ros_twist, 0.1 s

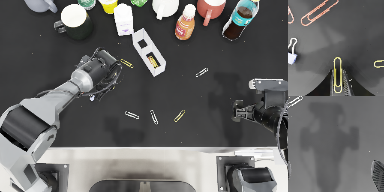R 197 -312 151, 41 -2 -91, -3 -100 1, 98. L 312 111 13, 5 9 -99, 91 -41 1, 9. Camera 54 -5 893, 24 -1 -97, -3 -100 0

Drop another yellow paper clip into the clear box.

right_twist: {linear: {x: 0.000, y: 0.000, z: 0.000}, angular: {x: 0.00, y: 0.00, z: 0.00}}
right_gripper: {position: 0.098}
left_twist: {linear: {x: 0.013, y: -0.018, z: 0.093}, angular: {x: -0.04, y: -0.08, z: -0.17}}
left_gripper: {position: 0.004}
